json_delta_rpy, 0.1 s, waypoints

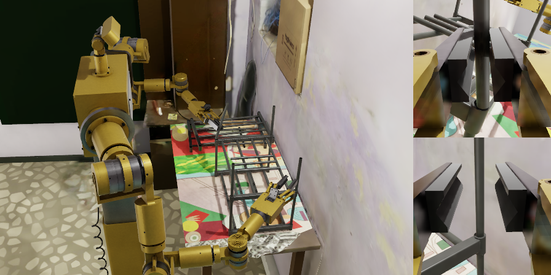R 605 -220 322, 67 74 0, 74 -67 0, 26. L 409 251 277, 37 -93 -3, -88 -36 31, 11. Camera 122 -1490 1426, 11 82 -56, 99 -13 0

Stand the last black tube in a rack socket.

{"right": {"position": {"x": -0.7, "y": 1.7, "z": -2.0}, "grip": 0.31}, "left": {"position": {"x": 1.0, "y": 0.4, "z": -1.1}, "rotation": {"roll": -0.2, "pitch": 0.0, "yaw": -0.1}, "grip": 0.00}}
